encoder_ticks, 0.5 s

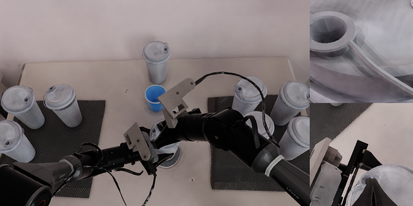R joints 37 90 -71 14 39 -9, 317 -15 197, 40 53 -75, 66 -73 -17, 0. L joints -26 109 -42 53 -52 -24, 320 -19 80, 34 -86 -39, -92 -38 2, 69. Camera -2 -14 848, 52 2 -86, -1 -100 -3
2468,3070,1235,2206,2487,1943,0,1754,3290,1573,2651,1451,1771,69

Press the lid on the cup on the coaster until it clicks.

2466,3083,1200,2221,2512,1960,0,1754,3290,1572,2648,1453,1771,65
